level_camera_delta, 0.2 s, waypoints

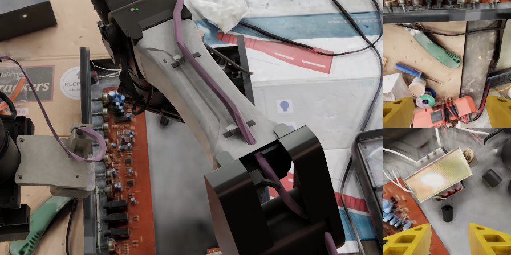R -37 731 393, 7 98 18, 94 -1 -34, 33. L -198 622 220, -1 100 -2, 10 -1 -100, 66. Camera 802, 0 90 44, 100 0 0

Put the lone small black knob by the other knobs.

R500502501500500500501 L501502500500500500501
